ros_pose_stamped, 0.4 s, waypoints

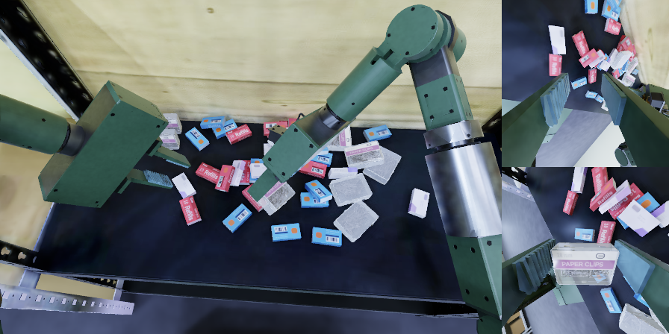R 441 -9 101, -25 51 -82, 70 -49 -52, 67. L 434 143 142, 21 -47 -85, 58 -64 50, 39. Camera 233 -5 547, 47 6 -88, 6 -100 -3
right_pose: {position: {x: 0.4410, y: -0.0089, z: 0.1012}, orientation: {x: -0.864, y: -0.408, z: 0.007, w: 0.296}}
right_gripper: {position: 0.0667}
left_pose: {position: {x: 0.4343, y: 0.1432, z: 0.1415}, orientation: {x: 0.906, y: 0.325, z: 0.020, w: 0.269}}
left_gripper: {position: 0.0390}

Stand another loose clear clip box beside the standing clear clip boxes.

right_pose: {position: {x: 0.4359, y: 0.0551, z: 0.1112}, orientation: {x: -0.696, y: -0.618, z: -0.083, w: 0.357}}
right_gripper: {position: 0.0265}
left_pose: {position: {x: 0.4148, y: 0.1056, z: 0.1512}, orientation: {x: 0.906, y: 0.214, z: 0.040, w: 0.363}}
left_gripper: {position: 0.0396}
